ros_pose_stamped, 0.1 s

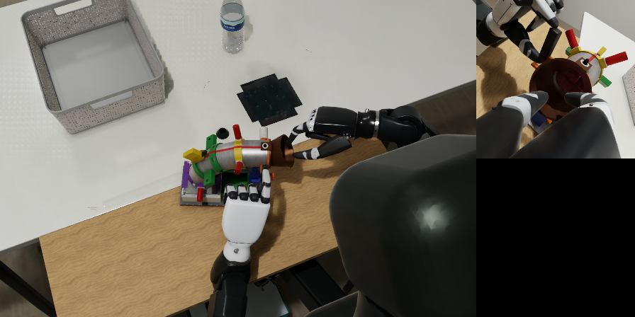R 435 -116 186, -1 91 -41, 88 20 43, 18, tips -21 57 216, -15 91 210, -21 60 145, -42 70 137, -64 81 133. L 402 -37 192, 68 -73 5, -10 -3 99, 53, tips 23 78 187, 16 151 183, 26 99 132, 45 106 120, 66 117 112. Camera -4 184 1107, 44 -18 -88, -38 -93 0
right_pose: {position: {x: 0.4354, y: -0.1158, z: 0.1860}, orientation: {x: -0.427, y: -0.722, z: -0.465, w: 0.283}}
right_gripper: {position: 0.0175}
right_thumb: {thumb_x: -0.0214, thumb_y: 0.0567, thumb_z: 0.2156}
right_index: {index_x: -0.0145, index_y: 0.0908, index_z: 0.2096}
right_middle: {middle_x: -0.0210, middle_y: 0.0598, middle_z: 0.1451}
right_ring: {ring_x: -0.0418, ring_y: 0.0699, ring_z: 0.1365}
right_little: {little_x: -0.0639, little_y: 0.0808, little_z: 0.1334}
left_pose: {position: {x: 0.4017, y: -0.0373, z: 0.1925}, orientation: {x: 0.653, y: 0.223, z: 0.297, w: 0.660}}
left_gripper: {position: 0.0535}
left_thumb: {thumb_x: 0.0225, thumb_y: 0.0780, thumb_z: 0.1869}
left_index: {index_x: 0.0164, index_y: 0.1507, index_z: 0.1830}
left_middle: {middle_x: 0.0261, middle_y: 0.0986, middle_z: 0.1321}
left_ring: {ring_x: 0.0453, ring_y: 0.1061, ring_z: 0.1197}
left_little: {little_x: 0.0662, little_y: 0.1166, little_z: 0.1119}

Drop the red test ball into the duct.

right_pose: {position: {x: 0.4261, y: -0.1515, z: 0.1907}, orientation: {x: -0.449, y: -0.705, z: -0.481, w: 0.265}}
right_gripper: {position: 0.0267}
right_thumb: {thumb_x: -0.0215, thumb_y: 0.0576, thumb_z: 0.2154}
right_index: {index_x: -0.0145, index_y: 0.0904, index_z: 0.2095}
left_pose: {position: {x: 0.4008, y: -0.0395, z: 0.1955}, orientation: {x: 0.679, y: 0.192, z: 0.328, w: 0.628}}
left_gripper: {position: 0.0056}
left_thumb: {thumb_x: 0.0225, thumb_y: 0.0779, thumb_z: 0.1869}
